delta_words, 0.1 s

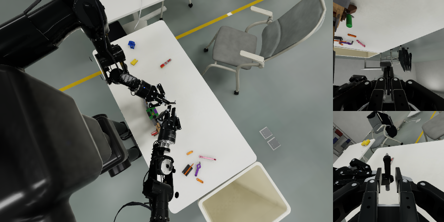R 23 610 157, 15 24 96, 75 61 -27, 25. L 0 640 199, 80 53 -29, 37 -4 93, 7. Camera 846, 0 97 23, 100 0 0

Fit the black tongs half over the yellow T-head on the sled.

R right 1 away 3 tipright 1 close 1 L near 1 tipaway 0 close 7
